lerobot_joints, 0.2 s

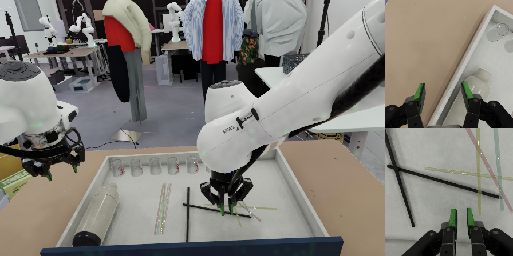R joints 30 2 7 -131 -1 133 34, 414 -102 55, -1 0 -100, 9 -100 0, 13. L joints -50 -29 34 -147 47 131 -76, 469 341 158, 37 20 -91, 49 -87 0, 55. Camera -97 -48 556, 89 4 -45, 1 -100 -7
{"right_j1.pos": 30.0, "right_j2.pos": 2.5, "right_j3.pos": 7.1, "right_j4.pos": -130.8, "right_j5.pos": -0.6, "right_j6.pos": 132.7, "right_j7.pos": 33.6, "right_grip.pos": 17, "left_j1.pos": -50.0, "left_j2.pos": -28.7, "left_j3.pos": 34.5, "left_j4.pos": -146.9, "left_j5.pos": 46.9, "left_j6.pos": 131.1, "left_j7.pos": -75.6, "left_grip.pos": 67}

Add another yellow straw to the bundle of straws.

{"right_j1.pos": 29.3, "right_j2.pos": 0.5, "right_j3.pos": 6.7, "right_j4.pos": -133.1, "right_j5.pos": -0.2, "right_j6.pos": 133.3, "right_j7.pos": 31.9, "right_grip.pos": 17, "left_j1.pos": -50.0, "left_j2.pos": -28.7, "left_j3.pos": 34.5, "left_j4.pos": -146.9, "left_j5.pos": 46.9, "left_j6.pos": 131.1, "left_j7.pos": -75.6, "left_grip.pos": 67}
